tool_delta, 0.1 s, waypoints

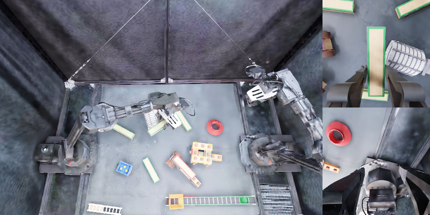R 413 822 381, 0 100 0, 94 0 35, 54. L -13 934 314, -22 96 -16, -59 -1 80, 31. Camera 1056, -2 92 40, 100 2 0

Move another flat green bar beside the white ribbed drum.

R499500501500500500502 L475470518501499500469
